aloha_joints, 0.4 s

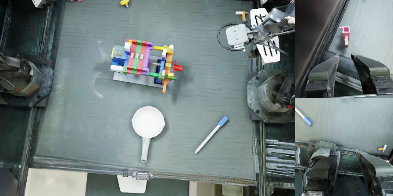R joints -27 -36 26 3 92 -39, 77 -291 270, 2 13 -99, 97 23 5, 32. L joints 100 6 41 -63 49 122, 355 385 66, 29 -65 -70, -91 -41 0, 24. Camera -272 -11 1031, 23 1 -97, 7 -100 0
[1.742, 0.110, 0.712, -1.104, 0.859, 2.125, 0.37, -0.467, -0.620, 0.455, 0.051, 1.600, -0.683, 0.50]

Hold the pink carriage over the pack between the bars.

[1.732, 0.107, 0.721, -1.112, 0.863, 2.137, 0.37, -0.465, -0.615, 0.466, 0.023, 1.583, -0.685, 0.51]
